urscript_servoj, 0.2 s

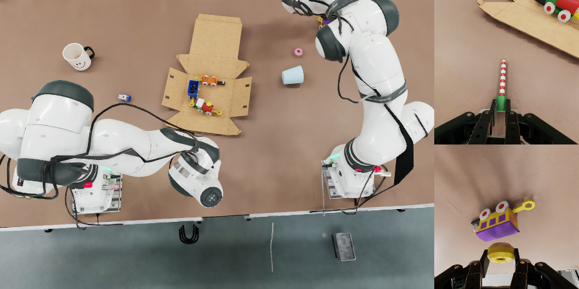R joints 30 55 -29 -76 -18 109 -61, 681 -561 97, -14 -68 -72, 98 -19 -1, 40. L joints -106 22 6 -136 36 135 -152, 19 99 19, 49 17 -85, 33 -94 0, 16. Camera -255 16 1139, 31 0 -95, -6 -100 -1
servoj([0.5313, 0.9566, -0.5025, -1.3315, -0.3106, 1.9014, -1.0570]) # right
rq_move(139) # right
servoj([-1.8575, 0.3919, 0.0970, -2.3670, 0.6340, 2.3618, -2.6516]) # left
rq_move(208) # left

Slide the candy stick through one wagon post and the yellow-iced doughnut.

servoj([0.5429, 0.9330, -0.5110, -1.3624, -0.3199, 1.9072, -1.0553]) # right
servoj([-1.8584, 0.3915, 0.1005, -2.3704, 0.6269, 2.3669, -2.6475]) # left
rq_move(254) # left
